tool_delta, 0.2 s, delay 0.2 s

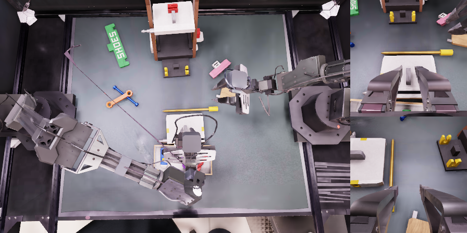R 132 727 228, -79 62 4, 1 -5 100, 31. L 37 727 105, -4 58 81, 100 0 4, 19. Camera 802, 0 98 21, 100 0 0

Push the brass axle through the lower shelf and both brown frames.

R484467507509498500499 L500500500500500500500
